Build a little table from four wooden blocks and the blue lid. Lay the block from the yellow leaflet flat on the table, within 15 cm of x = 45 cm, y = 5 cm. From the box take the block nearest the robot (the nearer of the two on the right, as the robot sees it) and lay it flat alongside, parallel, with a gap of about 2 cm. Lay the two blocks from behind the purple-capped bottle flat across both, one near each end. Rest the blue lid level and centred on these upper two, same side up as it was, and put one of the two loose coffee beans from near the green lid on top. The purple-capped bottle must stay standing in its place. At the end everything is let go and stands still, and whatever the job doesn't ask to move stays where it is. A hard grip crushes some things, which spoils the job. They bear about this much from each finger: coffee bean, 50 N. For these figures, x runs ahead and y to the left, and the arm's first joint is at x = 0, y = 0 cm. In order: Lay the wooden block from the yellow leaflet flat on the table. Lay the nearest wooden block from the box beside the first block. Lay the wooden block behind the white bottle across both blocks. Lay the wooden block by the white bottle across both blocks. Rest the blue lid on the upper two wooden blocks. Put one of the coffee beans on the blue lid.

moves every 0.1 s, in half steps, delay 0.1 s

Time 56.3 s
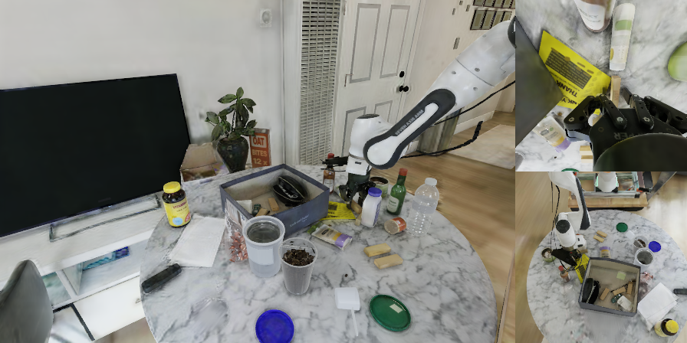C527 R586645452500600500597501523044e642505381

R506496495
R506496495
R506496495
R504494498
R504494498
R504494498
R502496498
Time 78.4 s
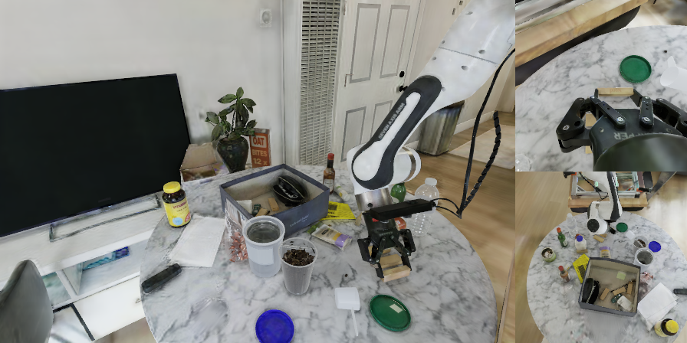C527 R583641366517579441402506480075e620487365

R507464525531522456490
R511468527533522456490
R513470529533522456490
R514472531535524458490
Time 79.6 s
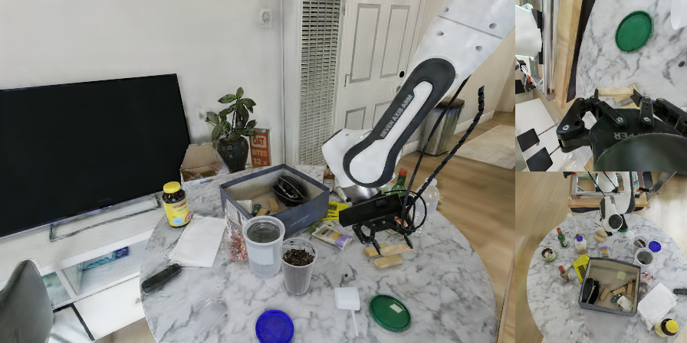C527 R587629377549582470426557535075e609478348

R512480533545524471490
R512482533545524473490
R510484533547522474490
R510486535548522476490
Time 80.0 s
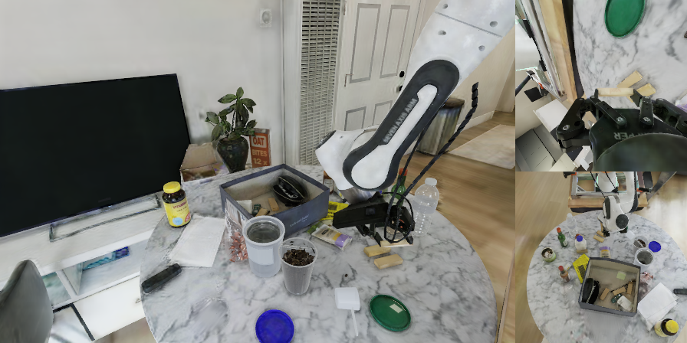C527 R589626380557580481440557556075e606478345

R510490535550520476490
R510496537550520478490
R510506535550520480490
R510516533550520480490
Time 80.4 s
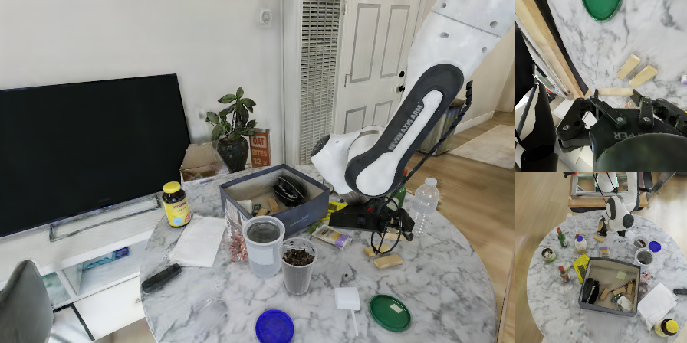C527 R591624385565576493454547575075e604478342

R507528529550518482490
R505538526550518482490
R500544522551516484490
R496544521545512487490
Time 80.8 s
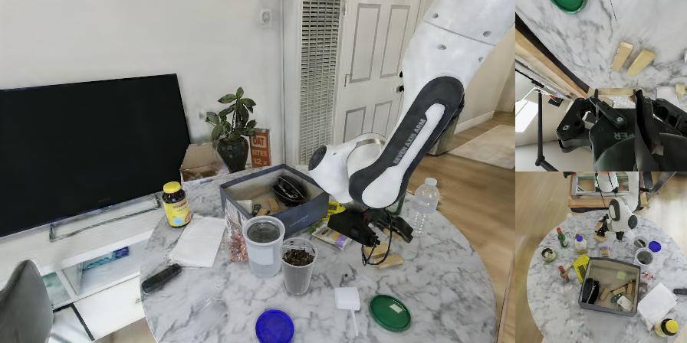C527 R593626388571571503466529590075e599480341

R494540519539510490490
R494538517533506492490e443544478
R494534517529506493490e445542474
R492534517528504495490
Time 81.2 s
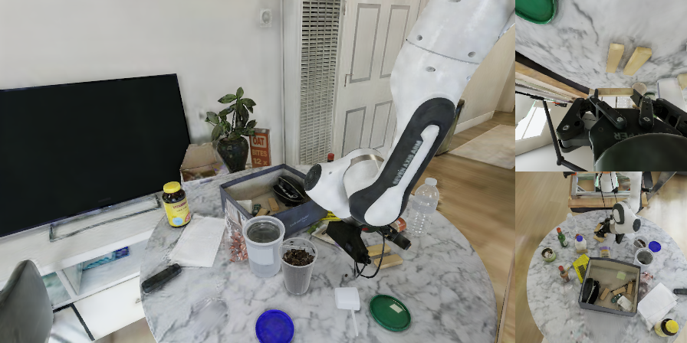C527 R594630388575565511474513596075e593485339

R489536513526504497490
R489534513520502498490
R489530513514500500490e463530478
R490524515508498501490e470524481
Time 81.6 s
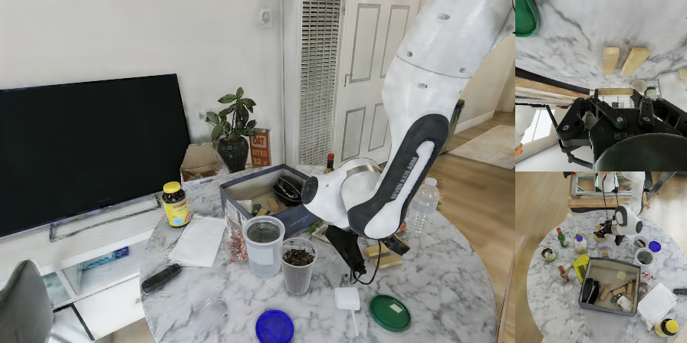C527 R594632389578561516478503597075e588488336

R489520513
R489520505
R488520503
R490518503
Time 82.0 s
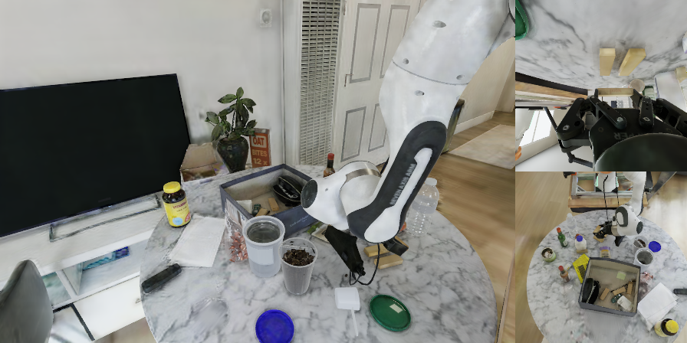C527 R594633390578560518477500597075e586490334

R494514503
R496508500
hold
hold
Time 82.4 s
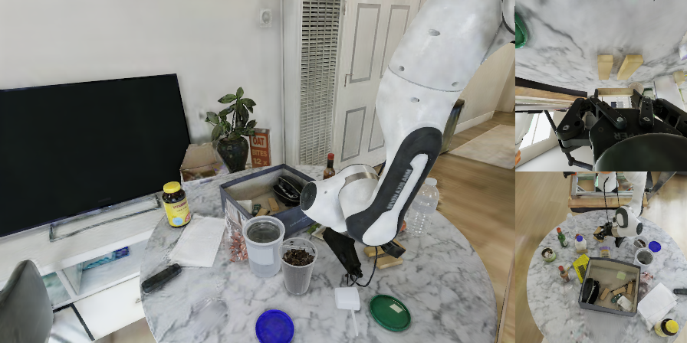C527 R593635390577561519477500597075e585491334

hold
R502496500
R502496500
hold
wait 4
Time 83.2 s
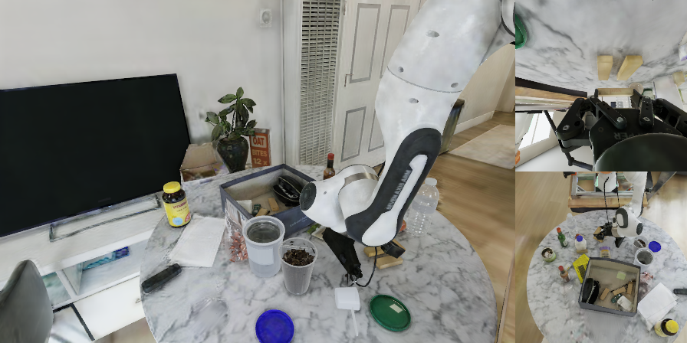C527 R593635391577561519477500597075e585491334

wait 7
R502498498
R504500498
R504500498
hold
R502510498
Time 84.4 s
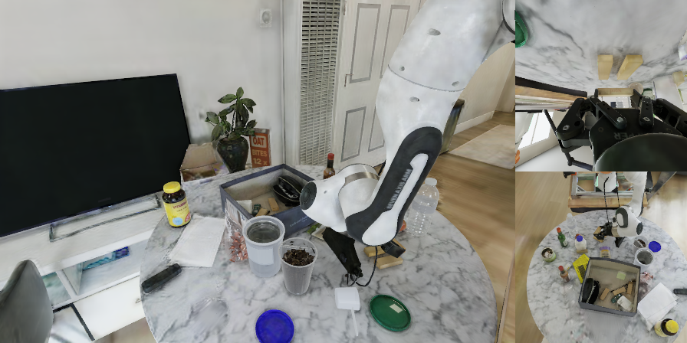C527 R593635391577561519476500597075e585491334

R500520500
R500526500
R498528500e474526483
R498534500e467532478
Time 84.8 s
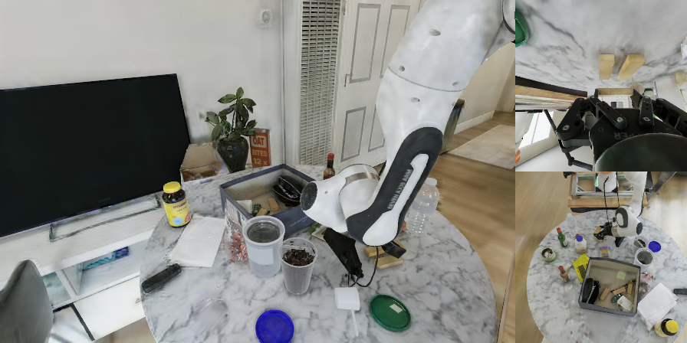C527 R593635390577561518477501597075e585491333

R496536504
R497536506
R495534507
R495532511e465538474
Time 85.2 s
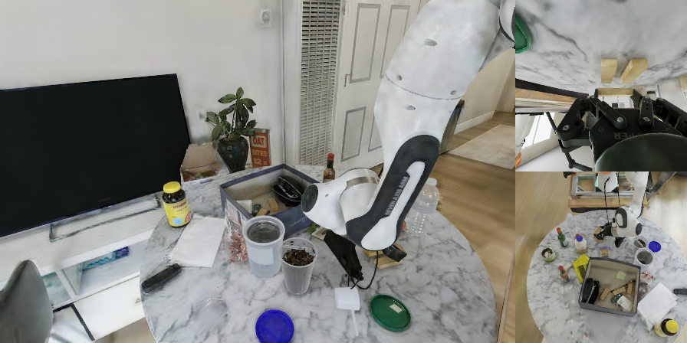C527 R593638389577562517478501598075e582493331

R493528513e464538468
R493524513
R491522511504494498490
R491520511504496498490
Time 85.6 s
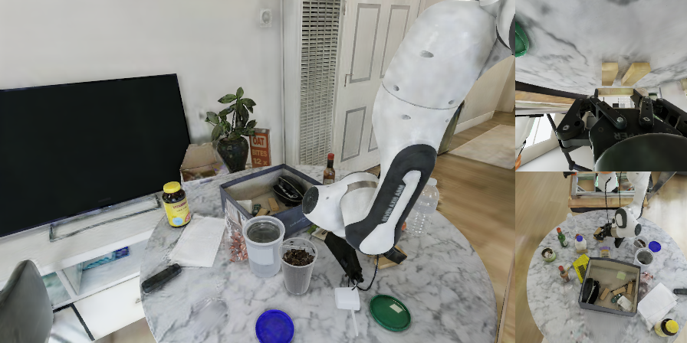C527 R594639389577562516478501598075e580495329

R493518513
R494516515
R494516515
R493514511
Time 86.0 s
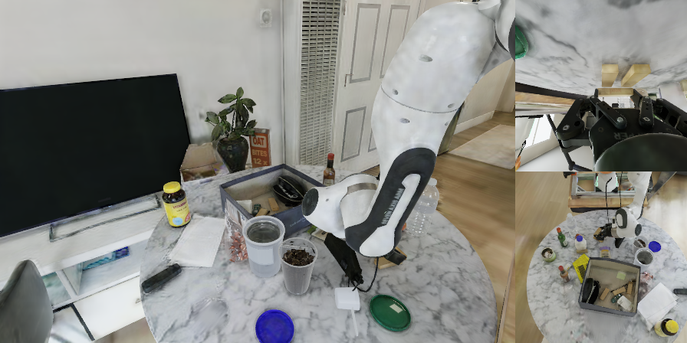C527 R594640389577562517478501598075e579496328

R495512507
R496508504
R498502502
hold
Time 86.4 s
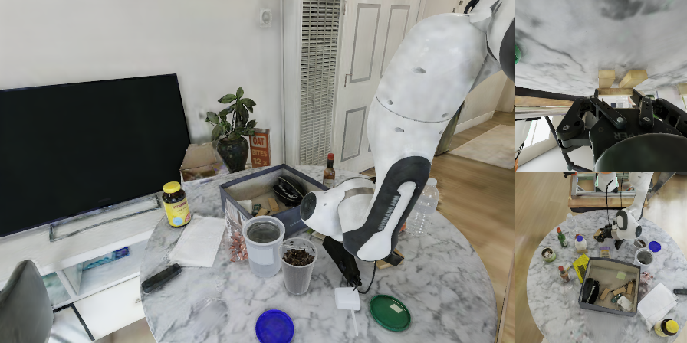C527 R593642390577561519477500597075e578498327

hold
hold
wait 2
R502498498498500500514
R502498498498500500514
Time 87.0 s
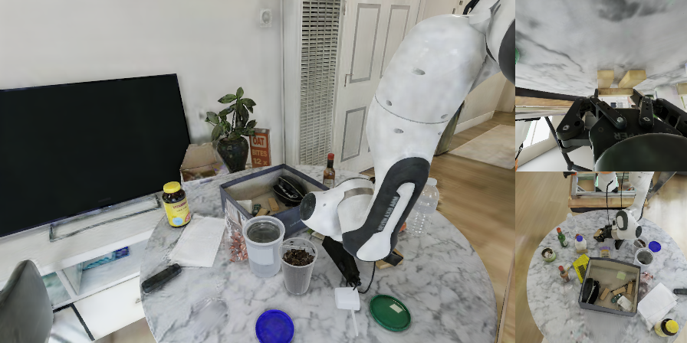C527 R593642391577561519476500597075e577499327

R502498498498500500514
R502498498500500500508
hold
hold
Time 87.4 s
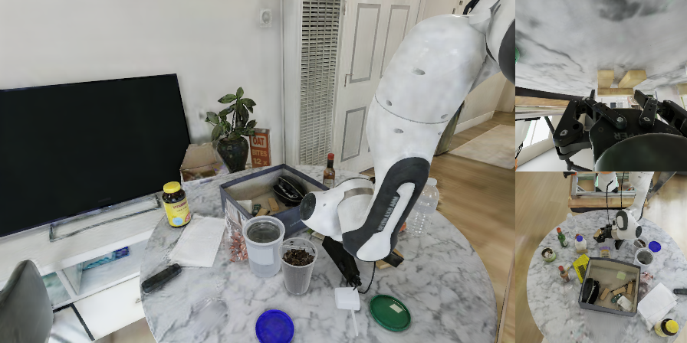C527 R593642391577561519476500597088e578498327

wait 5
R494478497
R487460495
R482442500484492502500
R481428506470486499500
R485426514460480501500e543444509
R490428521454478501500e546446517
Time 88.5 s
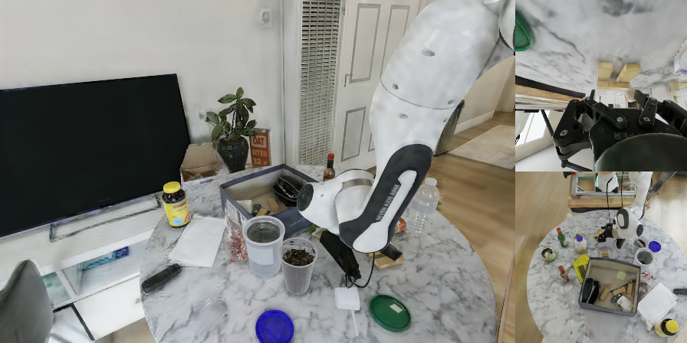C527 R590636391576563517472508596088e580494328

R493436525452476501500
R495444523450474502500
R495450523450474502500
R490454521450474504500
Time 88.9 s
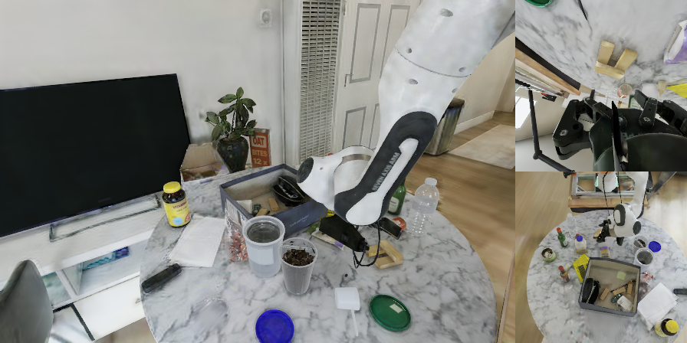C527 R589627396573567512459529587088e587487331

R488456521452474503500
R486456522452474505500
R487458524452472505500
R485458524452472505500
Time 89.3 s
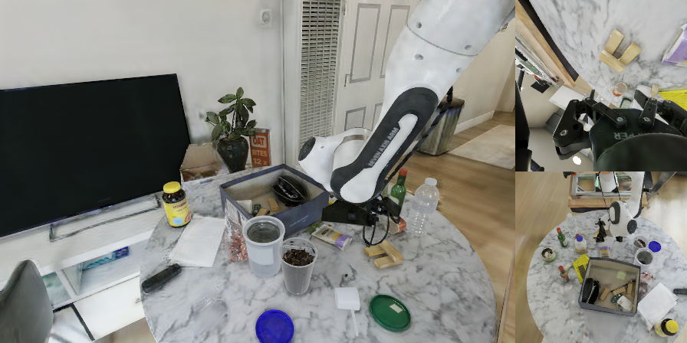C527 R589622400570571507448544573088e592484334

R487460524453472507500
R485462524453470507500
R487464524455470509500
R487464524455470509500
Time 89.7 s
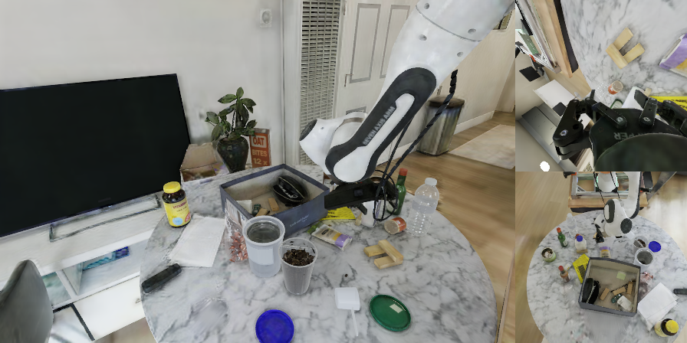C527 R588617404567574501436557552088e596481337

R487464524455470509500
R487464526455470511500
R487464526455468511500
R487464526457468513500
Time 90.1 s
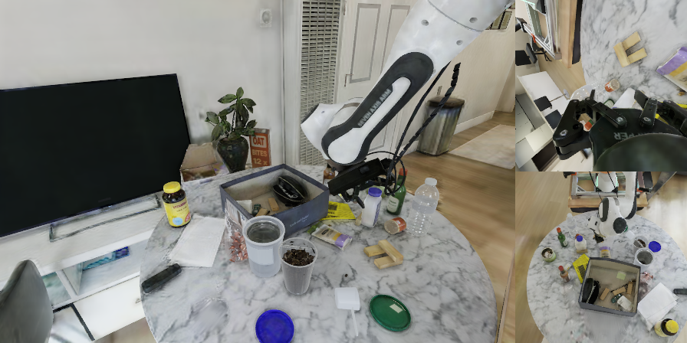C527 R587612408563578495426562528088e600480340

R487466526457468513500
R485466526457468513500
R485468526457468515500
R485468528457468515500
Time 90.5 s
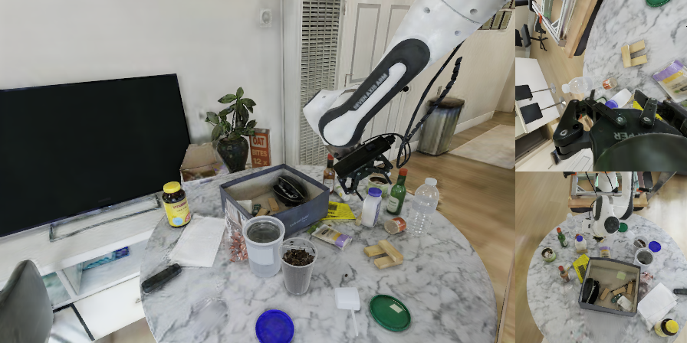C527 R586606414558581488419558498088e603479344

R485470530460466517500
R486472532460466517500
R484476534460466517500
R482480538460466519500
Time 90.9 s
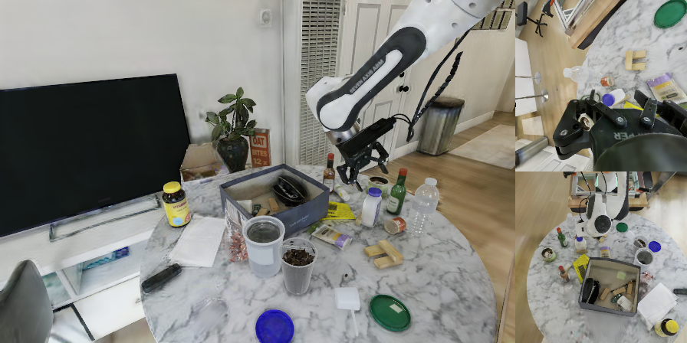C527 R585600418553583482416548473088e606479347

R481488542462466518500
R481498548462466518500
R480512551462466518500
R480524555462466520500
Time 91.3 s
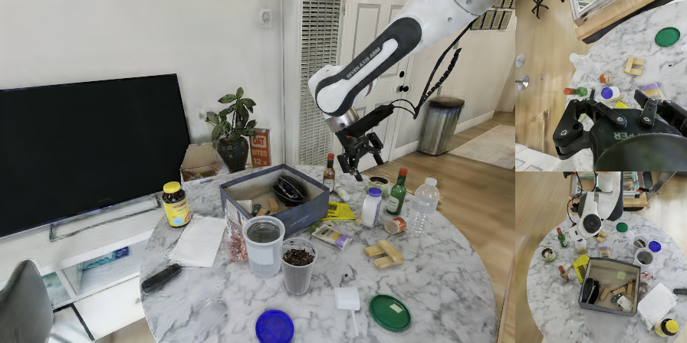C527 R585596424548585476419532450088e608481351

R478542553464466520500
R479556549464464520500
R481576542466468520500
R480592536470470518500
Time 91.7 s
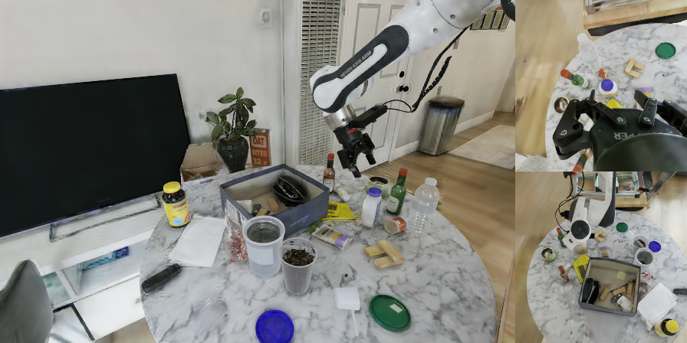C527 R584599431543586471428513432088e608487358

R481606530477482513500
R483610524487490506500
R482604520492496503500
R480594518
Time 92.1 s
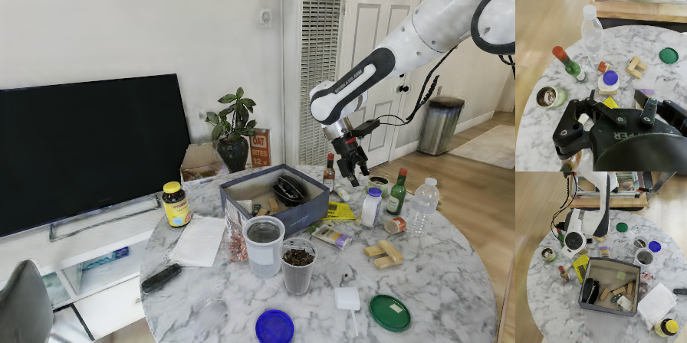C527 R583611434541585466435501424088e607496365

R482580516
R483568514
R485558512
R485548512
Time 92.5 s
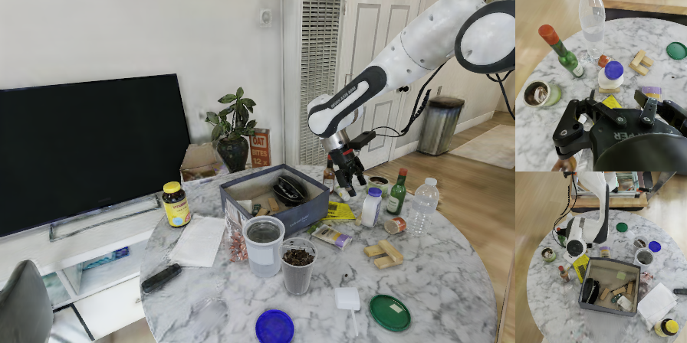C527 R583620435541584466435500424088e605502368

R487544510
R487542508
R487544508
R489544505
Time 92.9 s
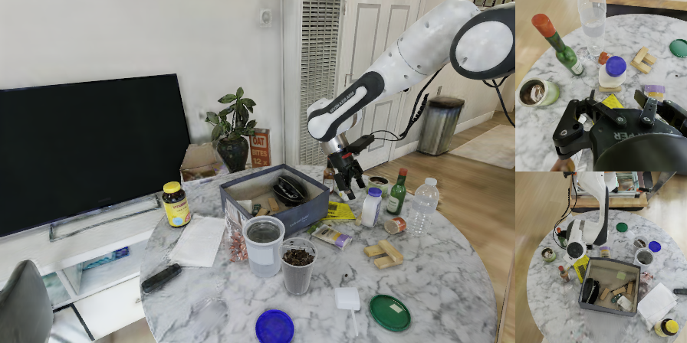C527 R583623436541585466435500424088e605505369

R489546505
R489540505
R489534505
R489530505
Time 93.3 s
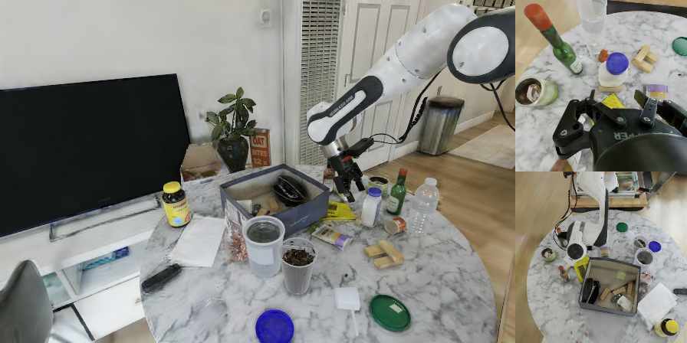C527 R583626436541585466436500424088e605506370

R489526505
R489526505
R491524505
R494518505
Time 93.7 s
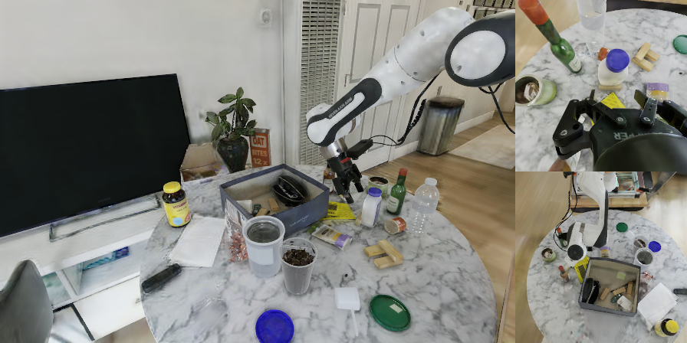C527 R582627436540585466435500424088e604508370

R496510502
hold
R498496500
R500494498
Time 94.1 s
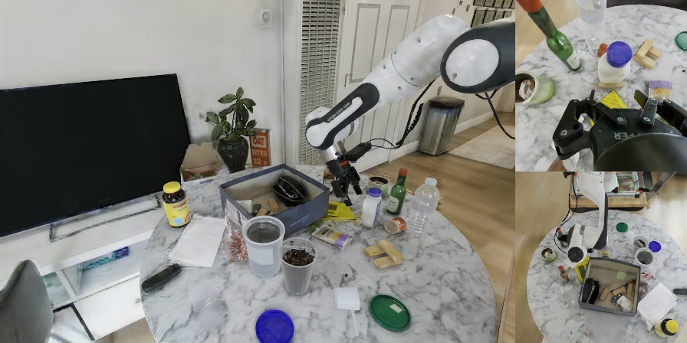C527 R581630437540585465435499424088e604510371

R502494498
R502496496
R504496496
R502496496
R502496496
R502496496
R502496496
R504496496
R504496496
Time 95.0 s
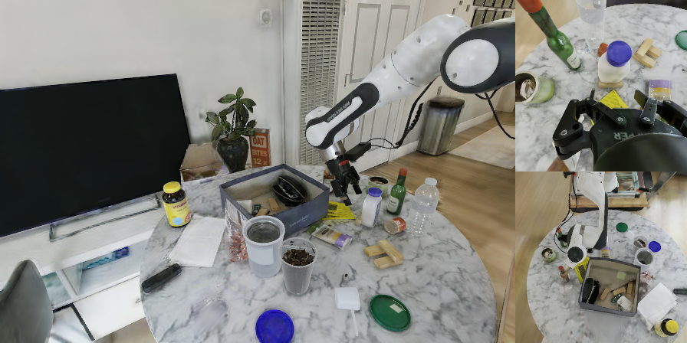C527 R581630437540585466435500424088e604510371

R504496496
R504496496
R504496496
R504496496
R502496496
R502496498
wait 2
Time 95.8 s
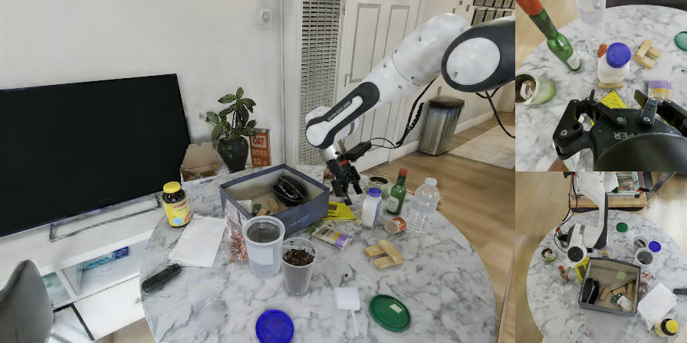C527 R581629437540585465435500424088e604510371

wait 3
R504514496
R509528491500496500500
R515548488
R515560490502492500500
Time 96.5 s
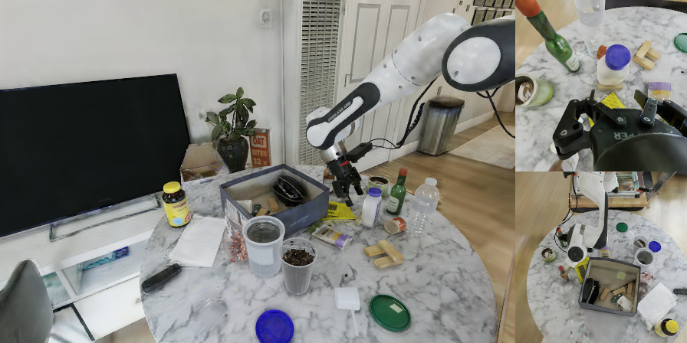C527 R582630435540584464435499424088e604509371

R514556496504492502500
R512554503504492502500
R511552507504492502500
R509548511504492500500
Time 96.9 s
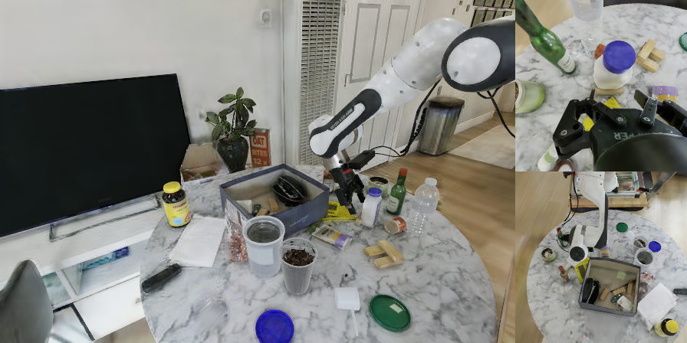C527 R584636432540584464435498424088e604510371

R508546513504492500500
R506540515504492500500
R506538517506492501500
R506538517506494501500
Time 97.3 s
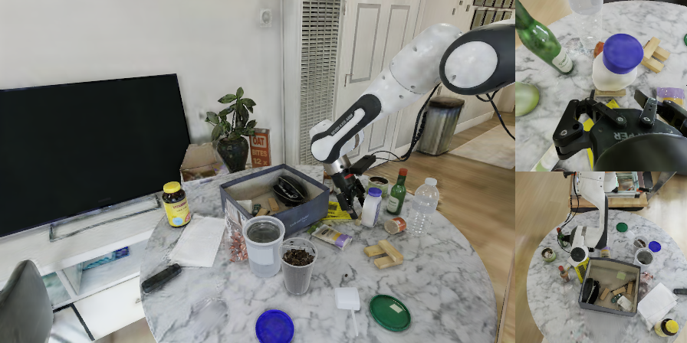C527 R585640431541584464435498424088e604511371

R508538515506494501500
R508538515504494500500
R506534517504494500500
R504530518504494500500
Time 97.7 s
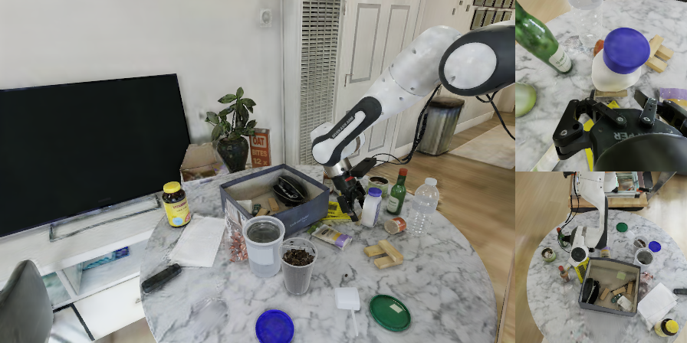C527 R585641430541584464436498423088e604511371

R504530518504494500500
R504530518504494500500
R504530518504494500500
R504530518504494500500
R502530518504494502500
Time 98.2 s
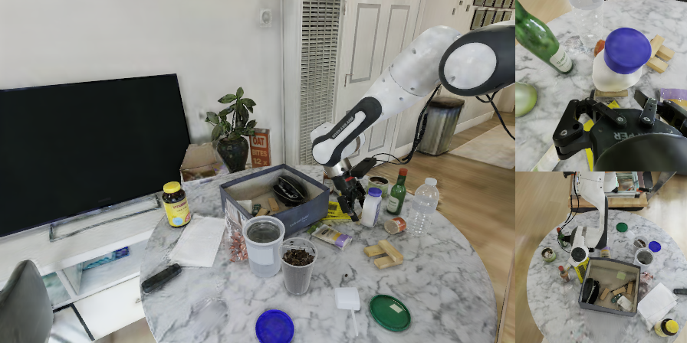C527 R586642430541584464436499423088e604511371

R502530516504496502500
R502530516504496502500
R500530516504496502500
R500530514
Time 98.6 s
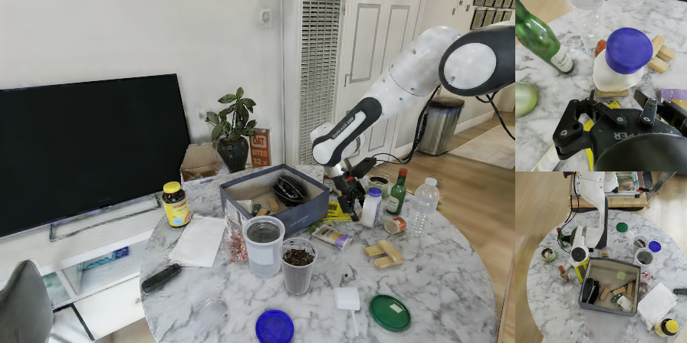C527 R586642431542584465436499423088e604511371

R500530514
R500530514
R498520518
R497510523
R495500525
R493490529
R491484529
R493478529
R497480523
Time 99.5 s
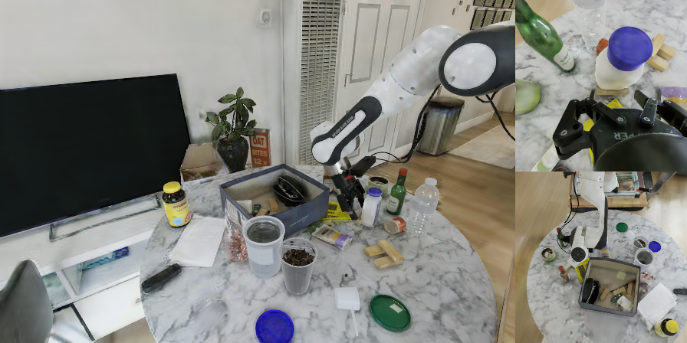C527 R585641432541585466436500423089e604511371

R500484518
R501486512
R503488510
R503488510
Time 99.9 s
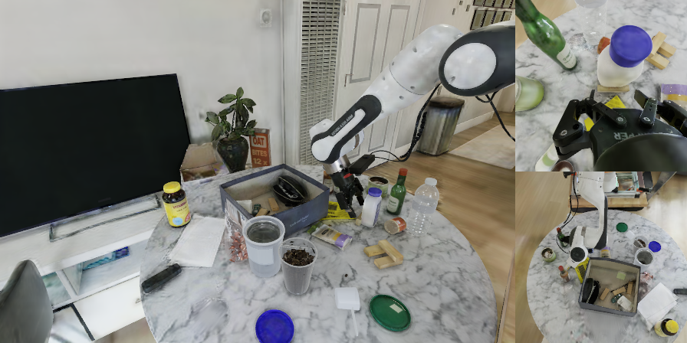C527 R585640434540585467436500423089e604511371

R503488510
R501490510
R501494506
R500498504
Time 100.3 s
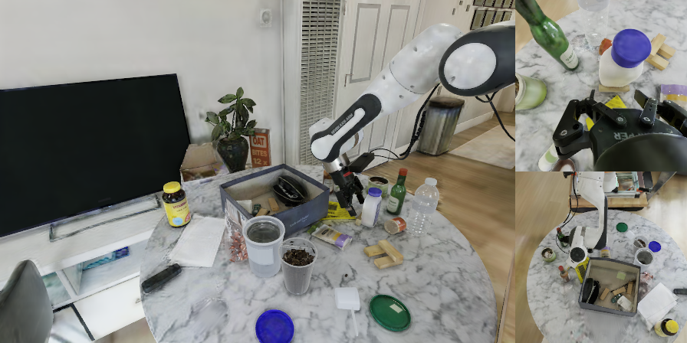C527 R585639435541585467437500422089e604511371

hold
hold
R500504500
R500504500
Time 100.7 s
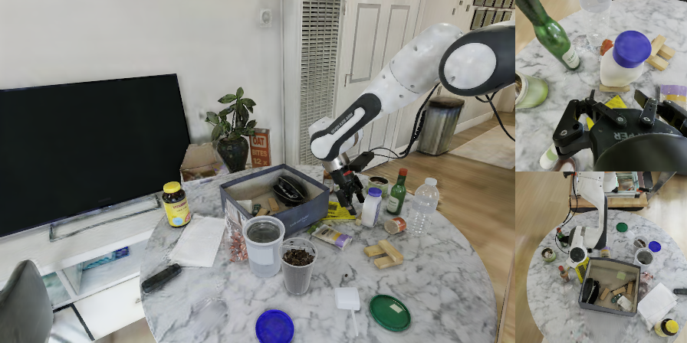C527 R585638435542585467438500422089e604511371

R500504500
R500504500
R500504500
R500504500
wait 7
R498502500
R500508498
R504516496
R506522495
R506526495
R504522498
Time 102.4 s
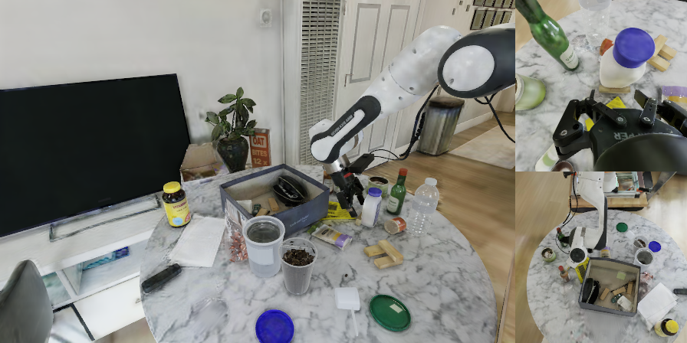C527 R586640434542584466438500422089e604512372

R502520500
R502520500
R502518500
R504520500
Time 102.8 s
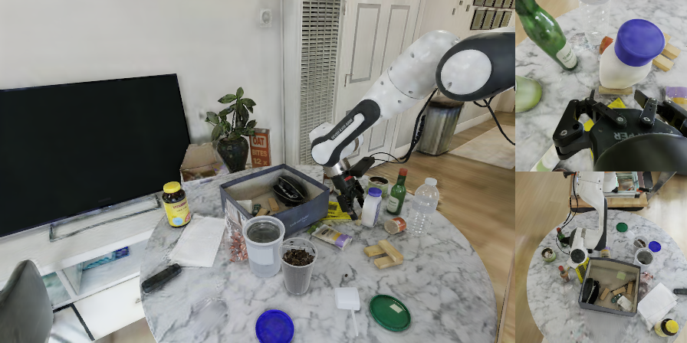C527 R586642433542584466438500422089e604514372

R504520498
R504518498
R504514500
R502508500
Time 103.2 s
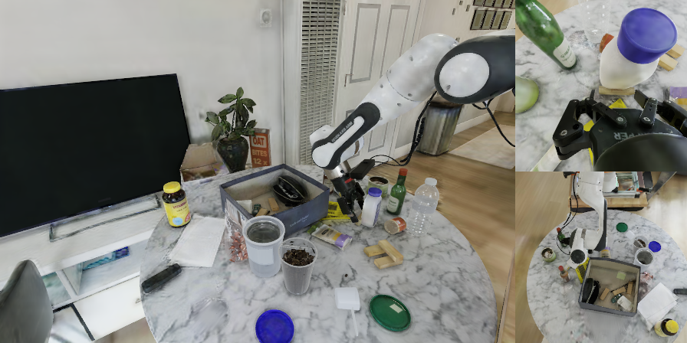C527 R587645433542584466438499422089e604515373

R502506500
hold
hold
hold
